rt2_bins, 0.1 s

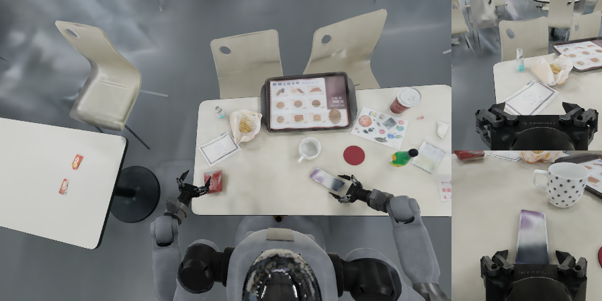R 287 -244 8, 37 67 -64, 88 -48 0, 84. L 306 335 172, 80 -23 -56, -26 -96 2, 102. Camera 145 8 1314, 22 18 -96, 4 -98 -18

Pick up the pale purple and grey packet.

0 128 128 126 128 128 128 44 128 128 128 128 128 128 0
